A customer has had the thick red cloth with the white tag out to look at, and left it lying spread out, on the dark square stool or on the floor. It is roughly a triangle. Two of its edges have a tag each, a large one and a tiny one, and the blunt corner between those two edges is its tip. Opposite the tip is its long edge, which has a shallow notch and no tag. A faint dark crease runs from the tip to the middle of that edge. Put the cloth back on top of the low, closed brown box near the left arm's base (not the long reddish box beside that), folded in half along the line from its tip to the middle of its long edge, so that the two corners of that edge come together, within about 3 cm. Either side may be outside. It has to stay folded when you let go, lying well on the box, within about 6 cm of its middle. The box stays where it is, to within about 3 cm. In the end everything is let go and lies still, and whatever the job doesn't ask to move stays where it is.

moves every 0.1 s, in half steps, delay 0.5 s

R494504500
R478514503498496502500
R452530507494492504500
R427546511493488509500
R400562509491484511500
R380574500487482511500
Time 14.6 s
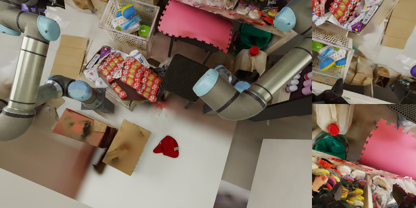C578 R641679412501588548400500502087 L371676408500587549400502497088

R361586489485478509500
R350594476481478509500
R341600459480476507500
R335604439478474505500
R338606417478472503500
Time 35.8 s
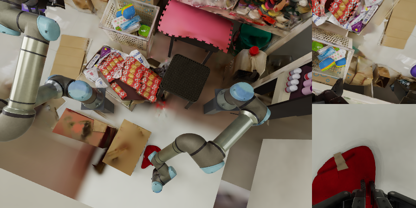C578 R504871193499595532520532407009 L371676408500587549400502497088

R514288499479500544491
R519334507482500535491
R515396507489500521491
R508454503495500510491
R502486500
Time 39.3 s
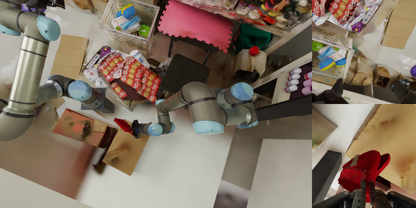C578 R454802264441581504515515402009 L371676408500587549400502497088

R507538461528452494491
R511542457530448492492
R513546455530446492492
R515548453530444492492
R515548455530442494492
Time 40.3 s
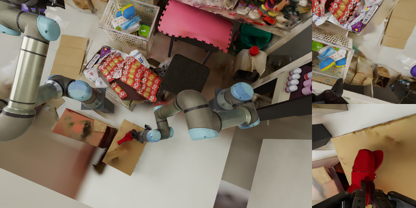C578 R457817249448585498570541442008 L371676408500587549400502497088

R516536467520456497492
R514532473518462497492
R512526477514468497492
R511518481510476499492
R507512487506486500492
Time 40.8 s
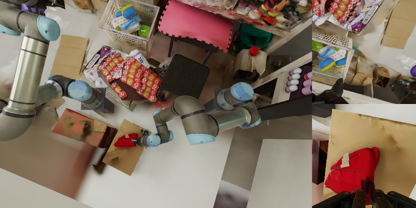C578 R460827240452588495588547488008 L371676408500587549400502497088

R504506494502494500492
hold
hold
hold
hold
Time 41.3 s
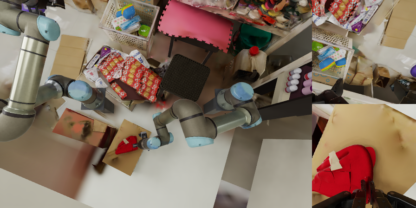C578 R463833234455589493588545517008 L371676408500587549400502497088

R502502500500500500540
R502500500500500500540
R500500500500500500540
R500500500500500500540
R498498500500500500540
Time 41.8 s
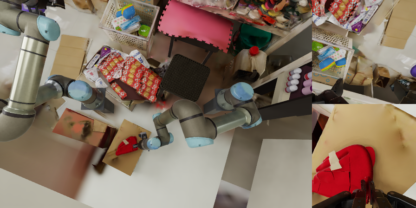C578 R463833234456589492587545519008 L371676408500587549400502497088

R500498500500500500540
R500498500500500500530
R498498500500500500517
hold
hold
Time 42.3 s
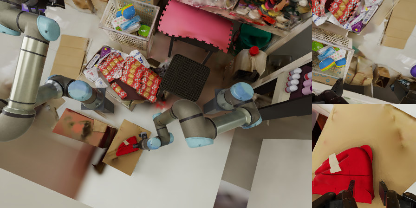C578 R463834234456589492587545519051 L371676408500587549400502497088

hold
hold
hold
hold
hold
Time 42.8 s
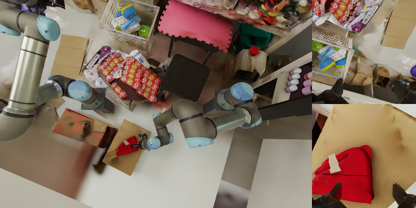C578 R463834234456589492588545519087 L371676408500587549400502497088

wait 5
R504476500
R518418501
R542352503
R563316508
R571330511
R557382512
R530448506
R510490501
R502504500
R502504500
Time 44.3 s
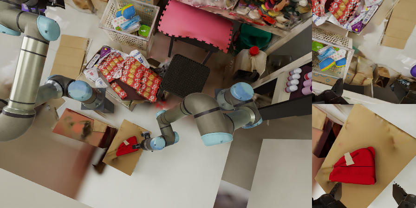C578 R471807235456589492587545519087 L371676408500587549400502497088

R502504500
hold
hold
hold
hold
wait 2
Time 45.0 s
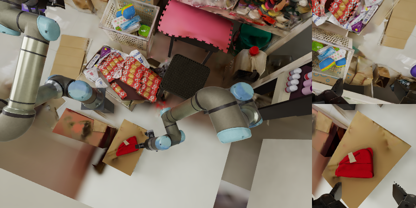C578 R476796236456589492587545519087 L371676408500587549400502497088

hold
hold
hold
hold
hold
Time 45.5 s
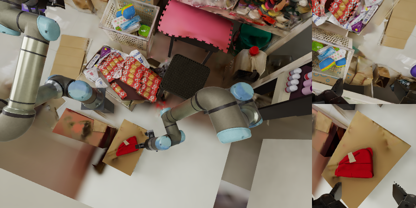C578 R476797236456589492587545519087 L371676408500587549400502497088

hold
hold
hold
hold
hold
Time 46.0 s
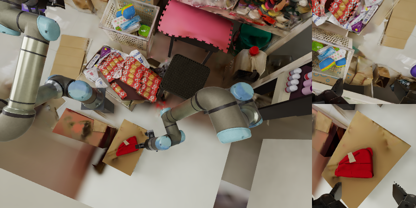C578 R476797236456589492587545519087 L371676408500587549400502497088

done
